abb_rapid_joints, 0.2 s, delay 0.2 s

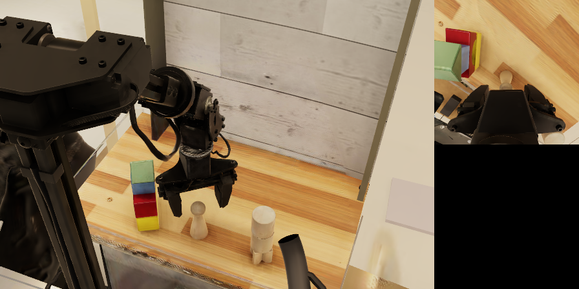R joints 3 0 42 3 46 -37, 238 3 68, 1 0 -100, 61 -79 0, 49. Camera -179 -181 599, 68 26 -69, 35 -94 0
MoveAbsJ [3.3,0.3,42.3,2.9,46.3,-37.2], vmax, fine, tool0;
g_MoveTo 49.5;

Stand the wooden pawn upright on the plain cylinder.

MoveAbsJ [3.1,2.7,43.4,3.6,43.2,-38.6], vmax, fine, tool0;
g_MoveTo 50.4;
